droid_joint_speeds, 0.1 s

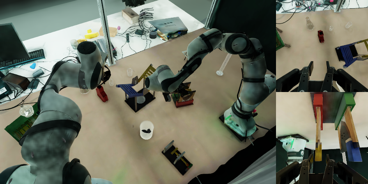R joints 6 41 54 -107 -35 65 5, 286 -293 182, -24 -83 -50, 96 -28 0, 39. L joints -34 -20 1 -127 7 125 -30, 457 264 410, 28 -9 -96, -9 -99 7, 40. Camera -189 381 1154, 52 -29 -80, -49 -87 0

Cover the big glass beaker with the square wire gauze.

[0.08, 0.05, -0.01, 0.14, 0.00, -0.08, 0.00, 0.55, 0.00, 0.00, 0.00, 0.00, 0.00, 0.00, 0.00, 0.55]
